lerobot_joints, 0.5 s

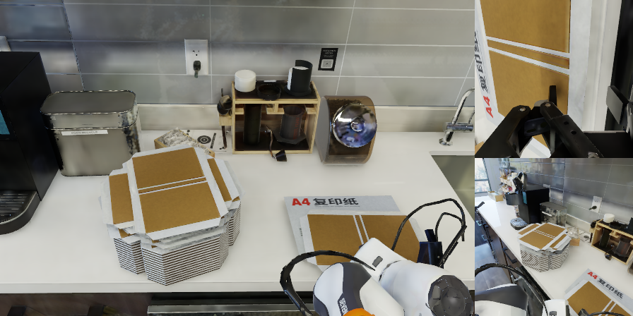R joints 57 -66 -112 -119 -42 158 -134, 447 -485 33, 68 6 -73, -73 -2 -68, 55. Camera -106 -212 777, 79 1 -62, 3 -100 2
{"j1.pos": 56.8, "j2.pos": -65.8, "j3.pos": -111.9, "j4.pos": -119.2, "j5.pos": -42.3, "j6.pos": 158.3, "j7.pos": -134.0, "grip.pos": 63}

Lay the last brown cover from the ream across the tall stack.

{"j1.pos": 57.8, "j2.pos": -66.6, "j3.pos": -112.5, "j4.pos": -117.8, "j5.pos": -42.6, "j6.pos": 161.4, "j7.pos": -134.8, "grip.pos": 63}
